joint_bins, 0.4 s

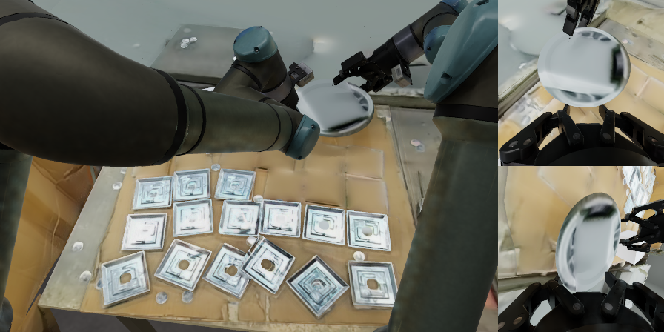R joints 73 -46 73 -110 -50 -30, 775 -227 50, 10 65 -75, -23 75 62, 88. L joints 51 -52 92 -154 -98 -163, 654 -92 21, 23 -35 -91, -84 -55 0, 65. Camera -6 0 663, 64 3 -77, 2 -100 -2

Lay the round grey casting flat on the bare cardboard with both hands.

127 121 140 128 128 119 255 122 121 142 120 132 117 191
